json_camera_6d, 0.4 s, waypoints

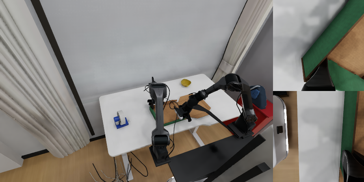R 354 218 1105, -15 71 69, -33 -69 64, 2. L 173 150 1174, 21 85 48, 84 9 -53, 64. Camera 961, -1 -73 -69
{"right": {"position": [0.354, 0.218, 1.105], "rotation": [-0.930, 0.130, -0.342, -0.332, -0.693, 0.640], "gripper": 0.002}, "left": {"position": [0.173, 0.150, 1.174], "rotation": [0.495, -0.516, 0.699, 0.844, 0.093, -0.528], "gripper": 0.064}}

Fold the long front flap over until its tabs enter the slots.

{"right": {"position": [0.362, 0.224, 1.108], "rotation": [-0.940, 0.132, -0.314, -0.315, -0.684, 0.658], "gripper": 0.000}, "left": {"position": [0.167, 0.168, 1.172], "rotation": [0.888, -0.158, 0.432, 0.434, 0.597, -0.675], "gripper": 0.078}}
